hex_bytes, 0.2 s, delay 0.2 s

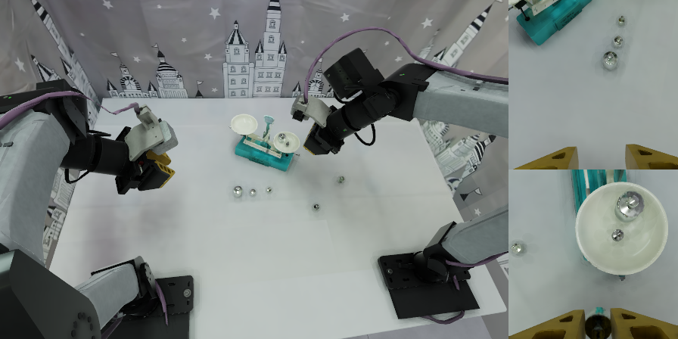R 160 485 375, -40 89 20, 42 -1 91, 12. L -144 443 268, 64 72 28, 41 -1 -91, 25. Camera 626, 5 85 52, 100 -6 0

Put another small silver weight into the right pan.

7DF7EB94F7B77E887BFFF800800800800800800B9A
